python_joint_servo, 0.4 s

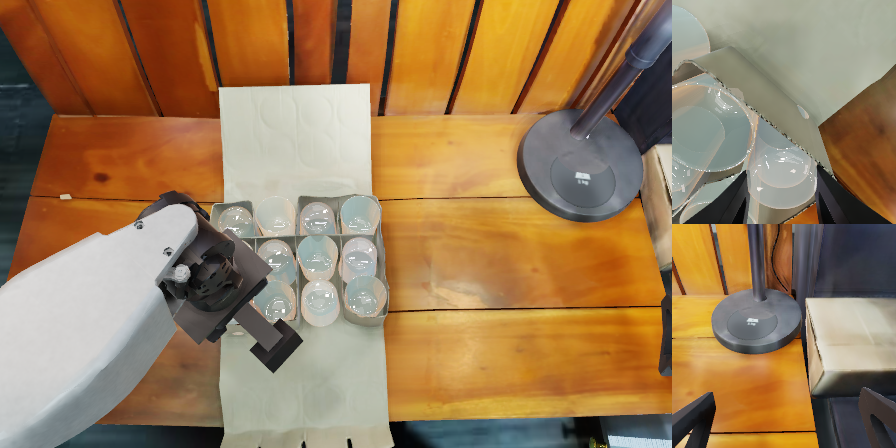R joints 32 -4 -2 125 -5 -25 -1, 441 -247 134, 93 -1 -37, -1 -100 1, 89. L joints 30 58 -55 -106 -34 -1 79, 468 269 71, 1 0 -100, -73 69 -1, 39. Camera 327 155 693, 36 -2 -93, -2 -100 1
right.servo_j([0.552, -0.072, -0.037, 2.182, -0.079, -0.441, -0.018])
right.gripper.move(0.089)
left.servo_j([0.520, 1.007, -0.965, -1.850, -0.595, -0.025, 1.380])
left.gripper.move(0.039)

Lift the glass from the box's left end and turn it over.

right.servo_j([0.552, -0.043, -0.048, 2.183, -0.155, -0.438, 0.000])
right.gripper.move(0.081)
left.servo_j([0.523, 1.008, -0.962, -1.856, -0.591, -0.023, 1.386])
left.gripper.move(0.032)
